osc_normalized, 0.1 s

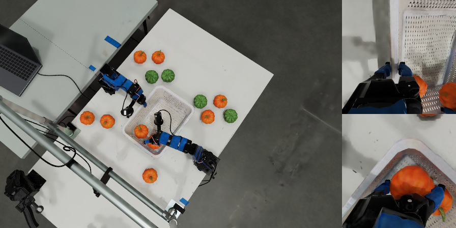R -83 -94 90, 2 -5 -100, -69 72 -5, 73. L 13 93 98, 1 -22 -98, 5 -97 22, 14. Camera -167 -240 1282, 19 16 -97, 64 -77 0

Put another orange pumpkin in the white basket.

[0.001, -0.003, -0.067, -0.063, -0.020, 0.008, 0.39, 0.000, 0.000, 0.000, 0.000, 0.000, 0.000, 1.00]
